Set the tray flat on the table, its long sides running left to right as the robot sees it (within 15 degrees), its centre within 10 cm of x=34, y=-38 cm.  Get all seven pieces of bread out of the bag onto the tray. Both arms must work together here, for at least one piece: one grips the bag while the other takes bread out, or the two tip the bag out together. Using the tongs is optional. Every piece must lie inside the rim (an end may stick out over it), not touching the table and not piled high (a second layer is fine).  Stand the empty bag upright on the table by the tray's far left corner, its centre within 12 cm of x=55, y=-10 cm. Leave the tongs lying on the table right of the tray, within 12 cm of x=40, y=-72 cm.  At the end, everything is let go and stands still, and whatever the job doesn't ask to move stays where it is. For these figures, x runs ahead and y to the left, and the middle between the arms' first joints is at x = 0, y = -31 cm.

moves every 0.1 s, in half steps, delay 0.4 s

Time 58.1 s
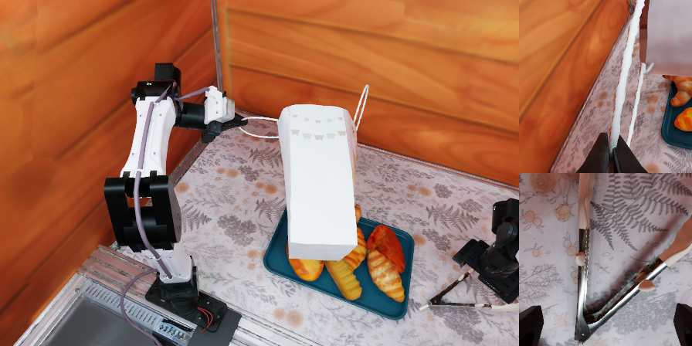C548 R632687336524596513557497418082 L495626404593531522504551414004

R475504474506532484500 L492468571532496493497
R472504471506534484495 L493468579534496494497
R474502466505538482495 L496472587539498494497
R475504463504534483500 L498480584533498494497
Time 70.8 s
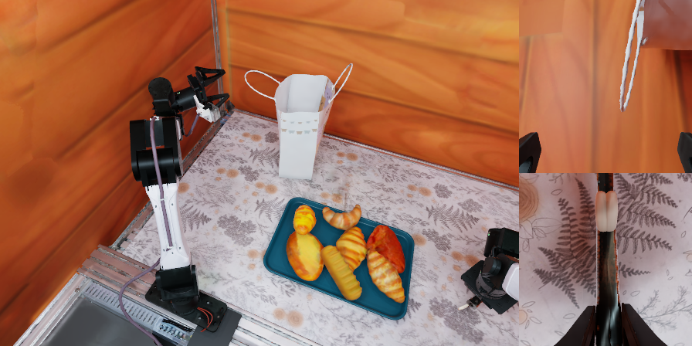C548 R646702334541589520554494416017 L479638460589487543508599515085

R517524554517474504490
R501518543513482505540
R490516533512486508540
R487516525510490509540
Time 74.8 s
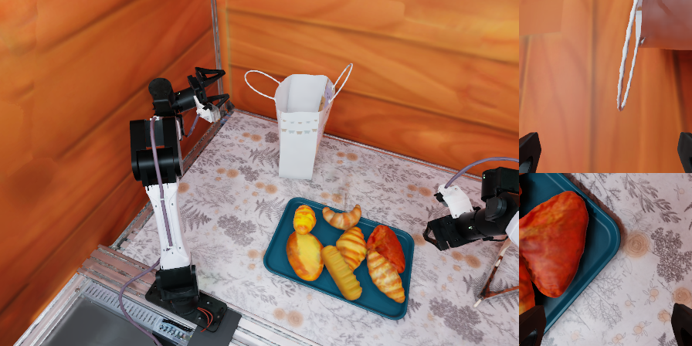C548 R611677362487590541593498536079 L479639461589487543508599514085

R426496535496462502500
R421498534496462502500
R421500534495460502500
R422500532495462502500
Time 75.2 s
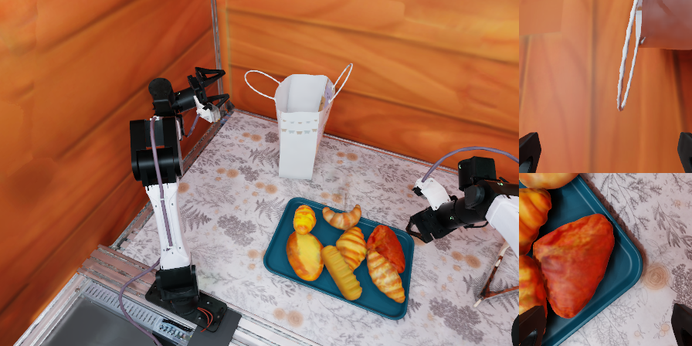C548 R601678370480591537585497552079 L479639461589487543508599514085

R421502530495462502495
R427502523495464502495
R432500519495466502500
R440500513495470502500
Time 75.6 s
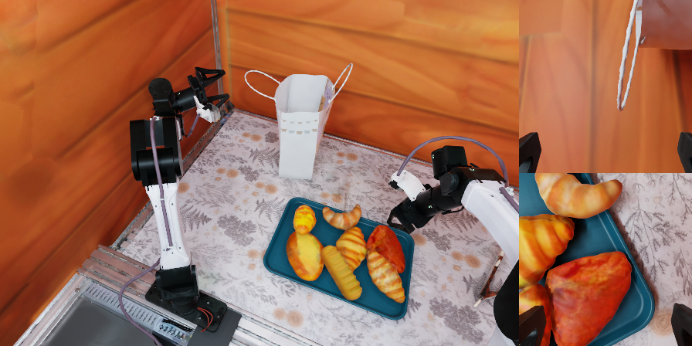C548 R592680377475591533576497565079 L479639461589487543508599514085

R450498506492476501500
R457496501492480501500
R462494497492482501500
R466494491493484503500
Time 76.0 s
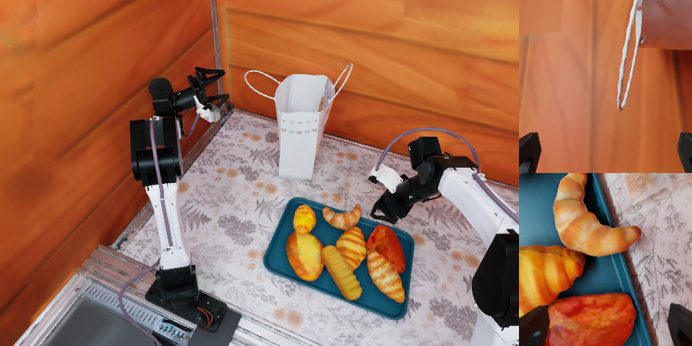C548 R582683384470591529564497576074 L479639461589487543508599514085

R467496490493486503500
R470496491493486503500
R469496494492486501500
R469494494492486501500
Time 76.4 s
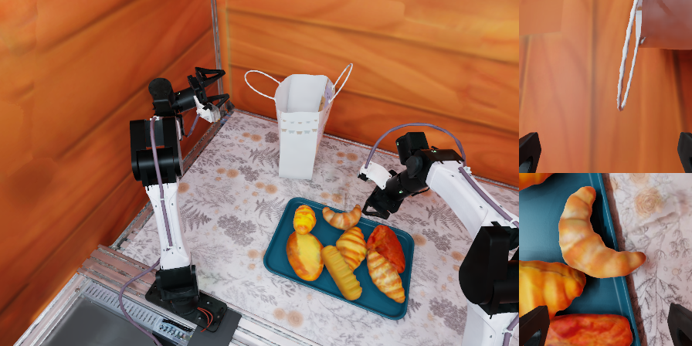C548 R577684388468591526557497582074 L479639461589487543508599514085

R473494488492488501500
R477492482493492503500
R482492479493494503500
R483492481493494503500
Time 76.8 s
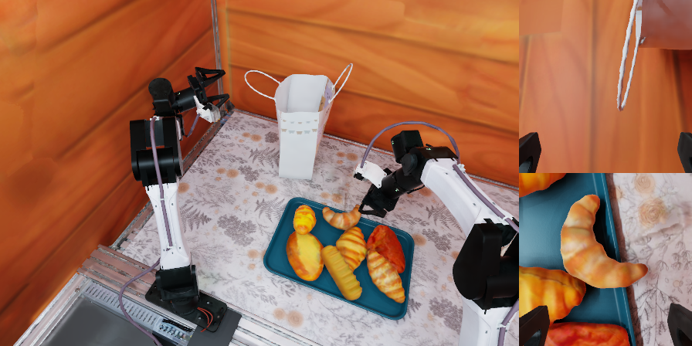C548 R575684389467591525554497584074 L479639461589487543508599514085

R485492480493494503500
R483492481493494503500
R486492484495496502500
R490492491
R496496495
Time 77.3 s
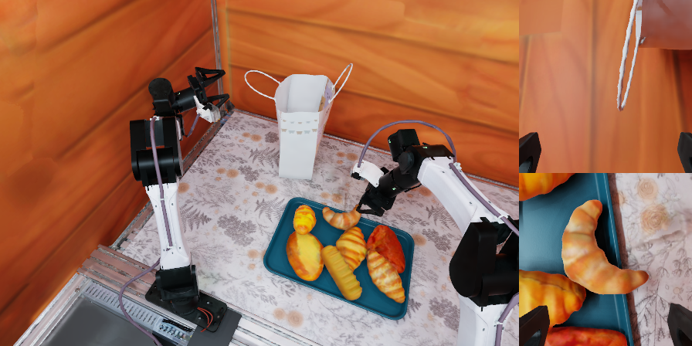C548 R574684390466591524552497585074 L479639461589487543508599514085

hold
hold
hold
hold
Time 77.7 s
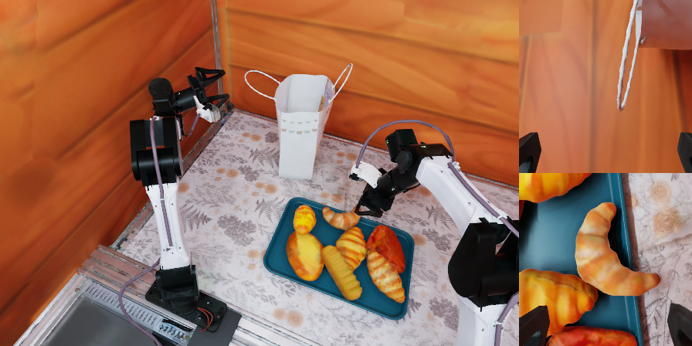C548 R572684388465591521551500586074 L479639461589487543508599514085

hold
R490522502496492491500
R477542503492482482500
R464566503488474473495
R462582497484470463495
R482562493486478469500
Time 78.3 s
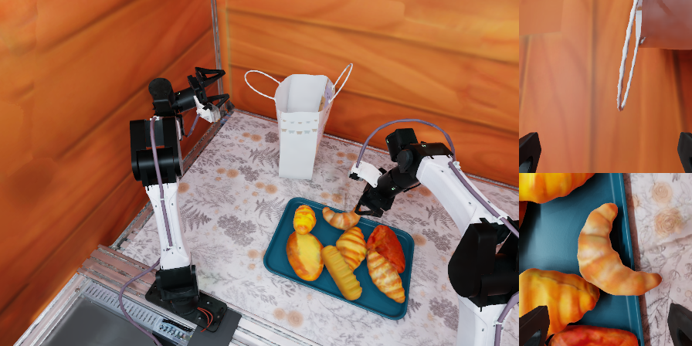C548 R572683388465591520550500587074 L479639461589487543508599514085

R495562493490482472495
R501564493491484474495
R504556498494488476500
R504560498496492480500
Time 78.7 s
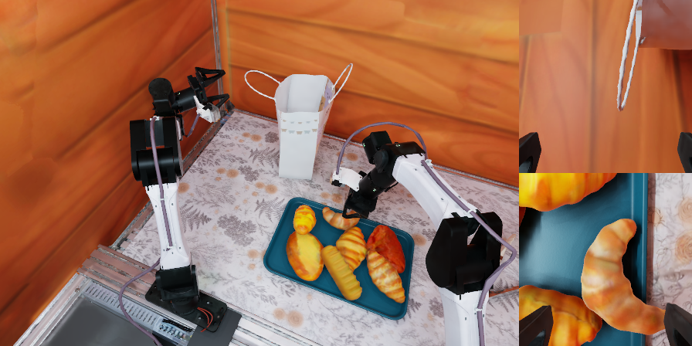C548 R562694389472595510536501593070 L479639461589487543508599514085

R502558495495496485500
R506548499500498489500
R510550502500500491500
R512542501500500491495
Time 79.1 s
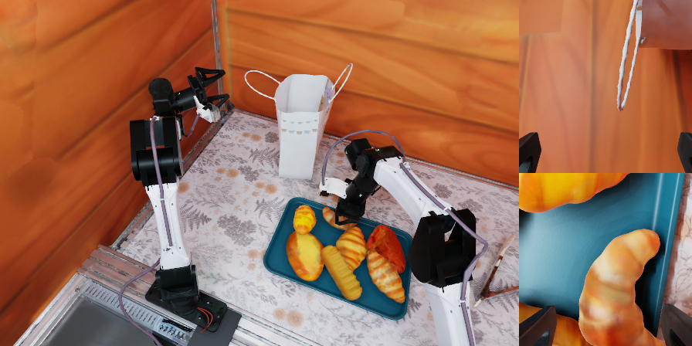C548 R561702389478597505530502595065 L479639461589487543508599514085

R512532503500500491495
R511524504500500491490
R512522501500500491490
R512520501501500493490
